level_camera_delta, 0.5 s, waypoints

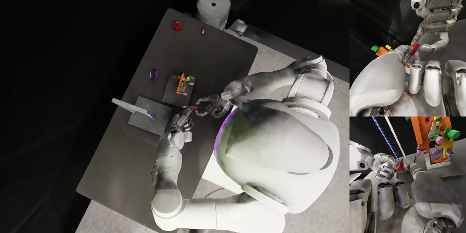R 116 974 141, -98 -20 -3, 3 -31 95, 28, tips -52 -68 199, -50 -104 199, -29 -70 100, -9 -76 95, 8 -85 85. L 91 973 137, 74 -14 66, 1 98 19, 11, tips -42 87 190, -40 104 190, -23 78 97, -4 79 90, 17 85 83. Camera 1089, 0 100 9, 100 0 0

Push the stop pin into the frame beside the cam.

R487498499500500500499 L500500500500500500489t500500500i500500500m500500500
